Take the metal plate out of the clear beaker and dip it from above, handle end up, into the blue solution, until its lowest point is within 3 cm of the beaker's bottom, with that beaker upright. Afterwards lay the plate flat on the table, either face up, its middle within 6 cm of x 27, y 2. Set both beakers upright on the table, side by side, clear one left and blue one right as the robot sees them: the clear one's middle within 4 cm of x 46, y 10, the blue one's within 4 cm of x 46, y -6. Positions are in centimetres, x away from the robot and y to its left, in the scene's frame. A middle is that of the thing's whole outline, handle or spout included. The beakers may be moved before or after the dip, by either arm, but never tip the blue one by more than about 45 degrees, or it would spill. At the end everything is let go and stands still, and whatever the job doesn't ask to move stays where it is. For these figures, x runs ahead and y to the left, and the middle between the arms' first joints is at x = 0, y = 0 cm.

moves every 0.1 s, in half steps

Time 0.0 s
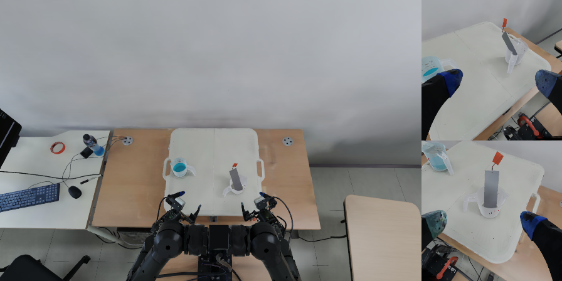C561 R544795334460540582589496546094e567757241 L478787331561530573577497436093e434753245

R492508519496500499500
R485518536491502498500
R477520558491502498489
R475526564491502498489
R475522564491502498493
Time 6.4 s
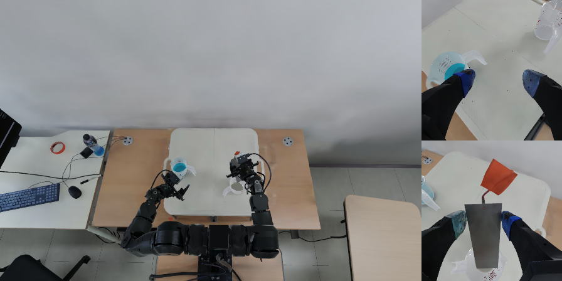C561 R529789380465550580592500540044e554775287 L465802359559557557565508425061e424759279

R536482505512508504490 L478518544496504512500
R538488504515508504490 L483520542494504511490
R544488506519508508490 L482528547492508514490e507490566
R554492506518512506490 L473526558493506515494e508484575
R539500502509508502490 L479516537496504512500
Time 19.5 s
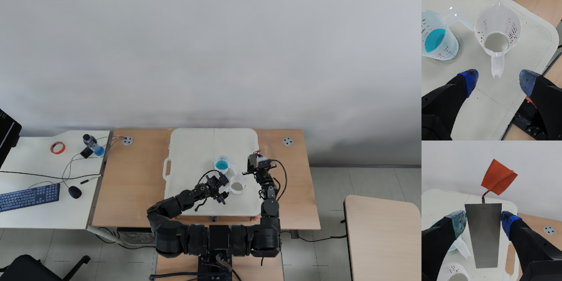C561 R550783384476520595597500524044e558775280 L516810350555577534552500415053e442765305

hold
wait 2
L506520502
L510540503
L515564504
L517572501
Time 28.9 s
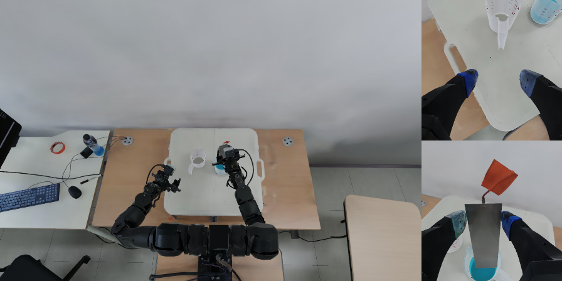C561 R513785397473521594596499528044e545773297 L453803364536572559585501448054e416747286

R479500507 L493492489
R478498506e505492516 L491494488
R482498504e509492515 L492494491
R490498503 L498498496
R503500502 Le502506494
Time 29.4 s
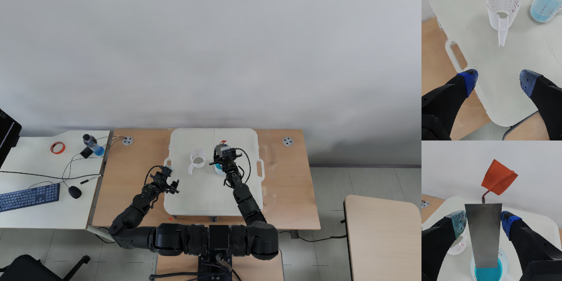C561 R509785398472521594596500529044e545772299 L451803362536572559585501448054e415744285

hold
hold
hold
hold
R502516507
R505532514
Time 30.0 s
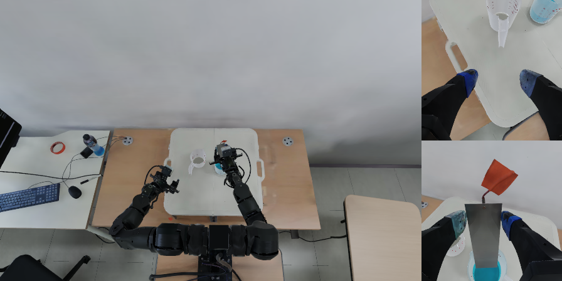C561 R511787399473520594596499528044e545772300 L451802362536572560585500448054e415745285

R503558510
R496564505
R491550498
R490540497
R490534500e497490518
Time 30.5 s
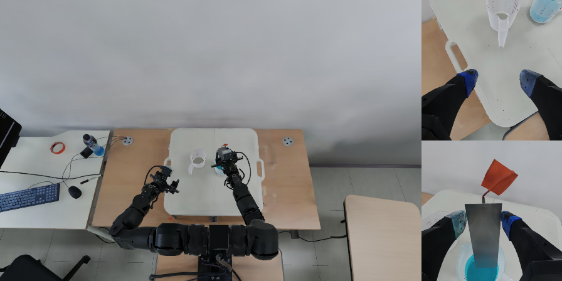C561 R512799400473521594596499528044e543771303 L451802362536572560585500448054e415745285

R490538500e495490519
R493530499
R497522500
R488516499
R488514499
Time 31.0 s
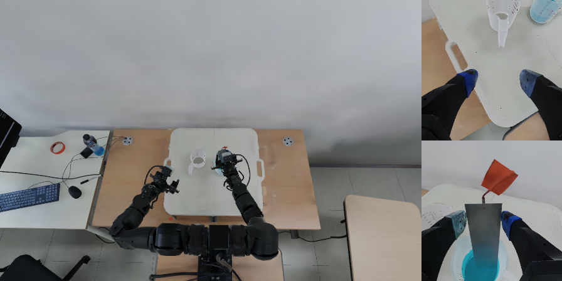C561 R512806400473521594596498528044e541769306 L451802362536572560585500448054e415745285

R488514499
R488514499
R488514499
R490508500
R490502500
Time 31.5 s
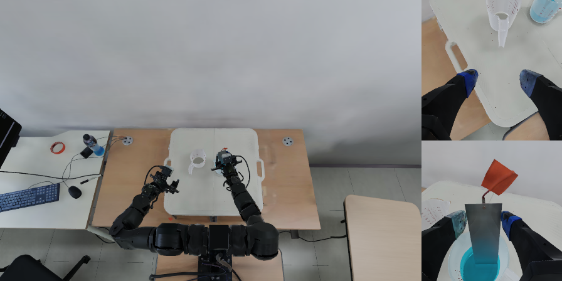C561 R512809400474521594596498528044e539767308 L451802362536572560585500448054e415745285

R488498499
R488498499
R488498499
R491498498
R496500499
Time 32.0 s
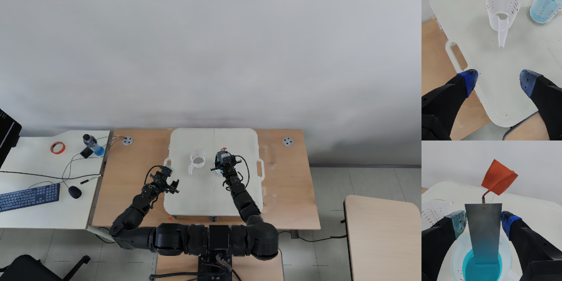C561 R511808400473521594596499528044e539767308 L451802362536572560585500448054e415745285

hold
hold
hold
hold
R500474500
R500450500
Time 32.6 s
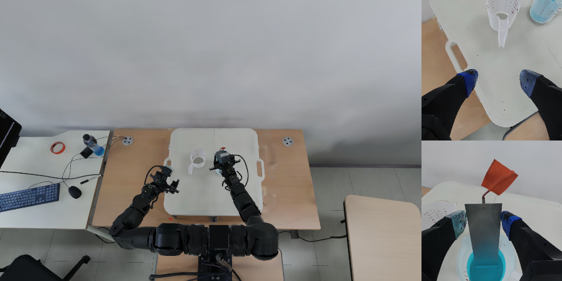C561 R509805400471522593596500529044e540768307 L451802362536572560585500448054e415745285

R503414502
R510406500
R503410487499494494490
R498424476496488489490
R495468461492482481490
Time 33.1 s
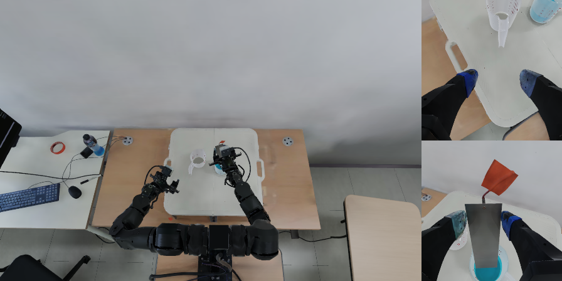C561 R508786397467526591594497535044e549771302 L451802362536572560585500448054e415745285

R488502450488476476490e549496490
R487528442484472472490e546494490
R487526445485472471490
R486522446486474472490
R484522445486472472490
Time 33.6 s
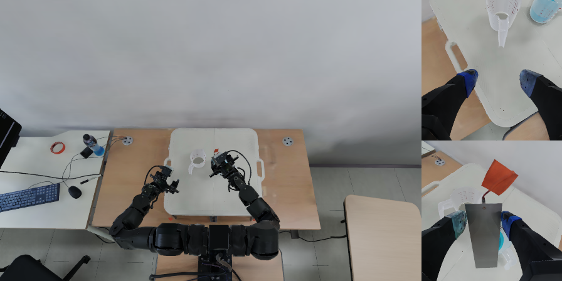C561 R503791384455546577580483557044e558769300 L451802362536572560585500448054e415745285

R487522445486472472490
R489524446486474472490
R486522449487474475490
R486522449487472475490
R486526449485472473490
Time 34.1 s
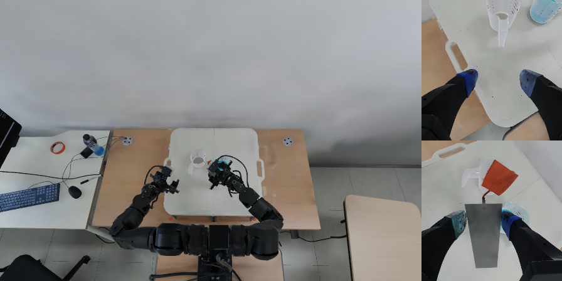C561 R498799369451566557559477577044e561768301 L451802362536572560585500448054e415745285

R487528452486472472490
R487532452488472473490
R486534453487474475490
R482540451486472476490
R481544452486472476490
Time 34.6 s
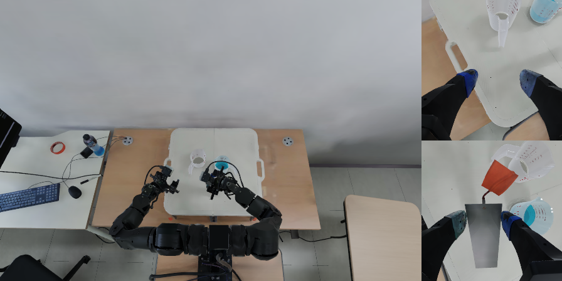C561 R495808357456582536532477592044e559767304 L451802362536572560585500448054e415745285

R487552455484474472490
R486556456484474472490
R486558459487474475490
R489562461487474475490
R496542476492484481490
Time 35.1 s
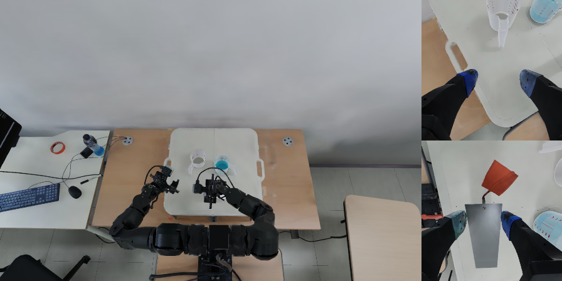C561 R491822346468594516507485599044e551767307 L451802362536572560585500448054e415745285

R494542478492484481490
R494552472489478479490
R494544478491482483490
R497538485495488486490
R499538489497490488490
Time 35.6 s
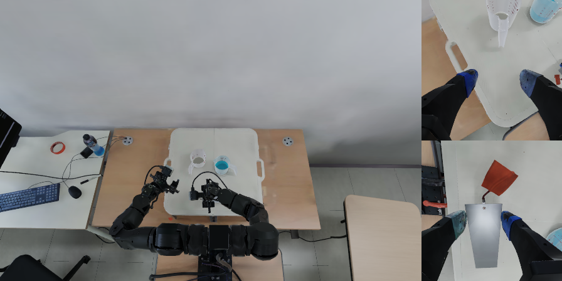C561 R490832340480598506491492599044e543767309 L451802362536572560585500448054e415745285

R497540485494490488490
R497532488495492491490
R501520496498494493490
R503516500
R505516504
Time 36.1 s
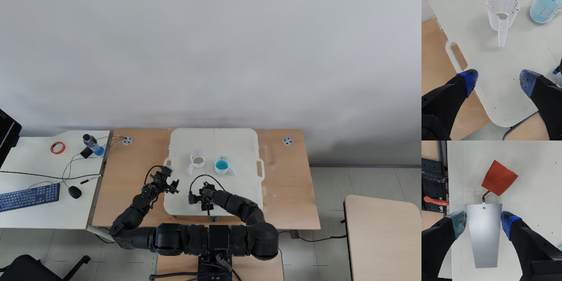C561 R489838338484599502486496599044e538766309 L451802362536572560585500448054e415745285

R503518502
R503518502
R502516501
R504516501
R503512502
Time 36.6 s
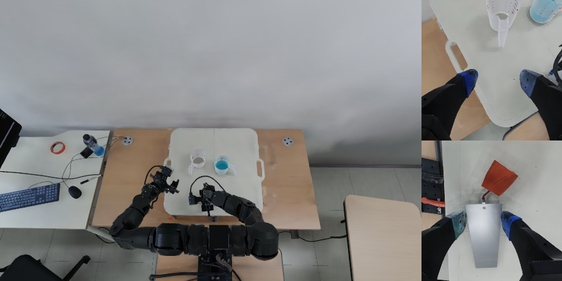C561 R489842338485599501485496599044e536766309 L451802362536572560585500448054e415745285

R503508502
hold
hold
hold
hold
hold
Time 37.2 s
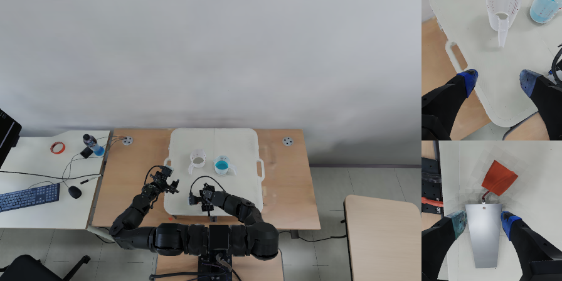C561 R489843338485599502485496599044e535766309 L451802362536572560585500448054e415745285

hold
hold
R500500500500500500519
R500500500500500500519
R500500500500500500514
hold
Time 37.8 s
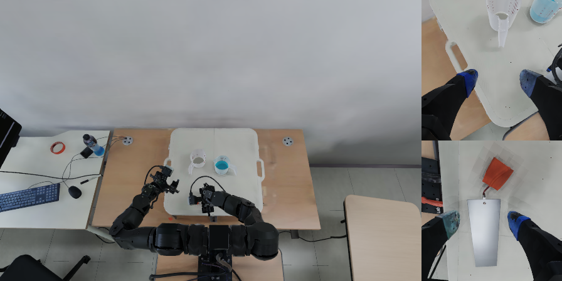C561 R489843338485599502485496599061e536766309 L451802362536572560585500448054e415745285

hold
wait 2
R501478498
R501458498
R503432492
R518416486
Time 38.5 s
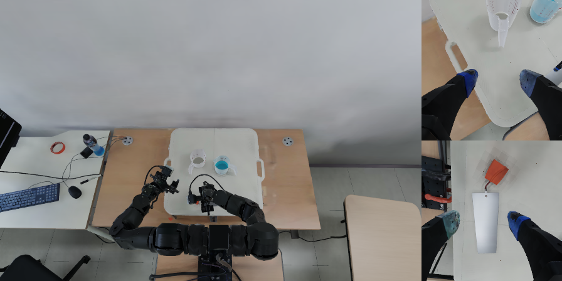C561 R489833337486599502485496599061e540766309 L451802362536572560585500448054e415745285

R516408482
R515408481
R510428490
R506446499e525472530
R505472504e518474529
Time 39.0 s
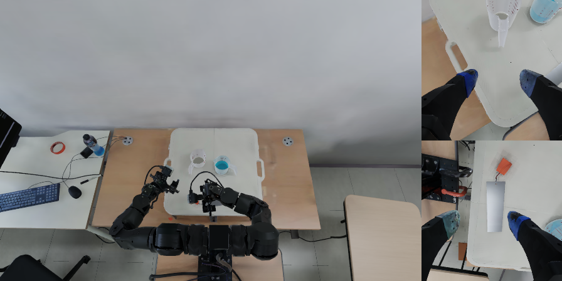C561 R491816333484599501485497599061e548765310 L451802362536572560585500448054e415745285

R509486512
R506498505
R504500498
R504502498
R504500498
hold
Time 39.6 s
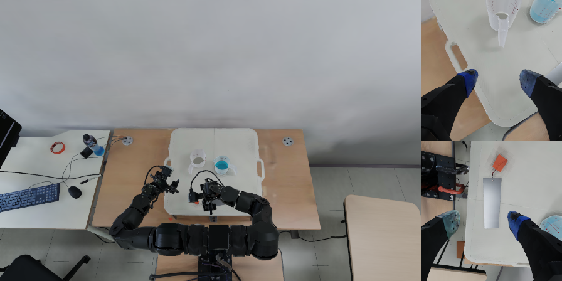C561 R492815334485599502485496599061e549763312 L451802362536572560585500448054e415745285

hold
hold
hold
hold
hold
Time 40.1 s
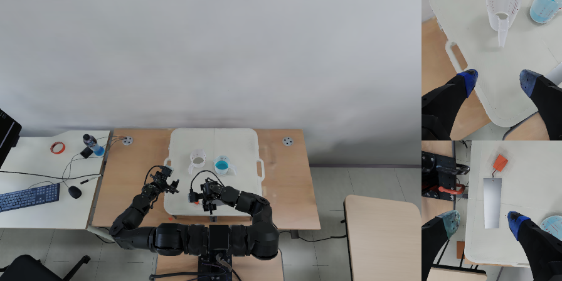C561 R492815334485599502485496599061e549763312 L451802362536572560585500448054e415745285

hold
hold
hold
hold
hold
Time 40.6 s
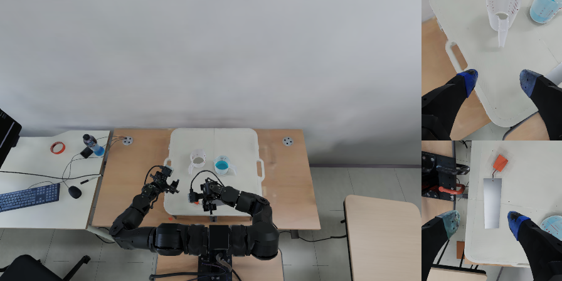C561 R492815334485599502485496599061e549763312 L451802362536572560585500448054e415745285

hold
hold
hold
hold
hold
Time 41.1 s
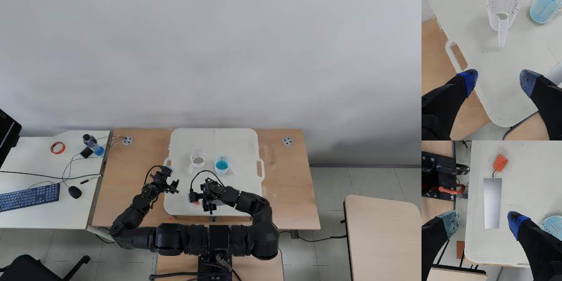C561 R492815334485599502485496599061e549763312 L451802362536572560585500448054e415745285

done
